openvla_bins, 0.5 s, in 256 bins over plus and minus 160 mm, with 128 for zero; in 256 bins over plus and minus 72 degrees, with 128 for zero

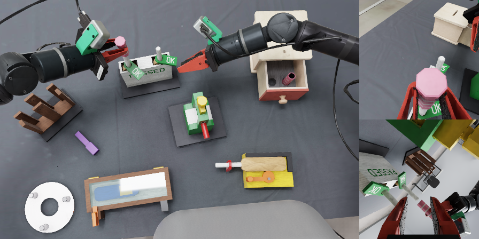R 15 -126 749, -89 27 36, -20 48 -85, 34. L -138 -167 724, 72 -36 59, 56 81 -19, 20. Camera 921, 0 -22 -98

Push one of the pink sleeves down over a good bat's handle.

128 128 128 128 128 128 90 128 129 132 128 128 128 0
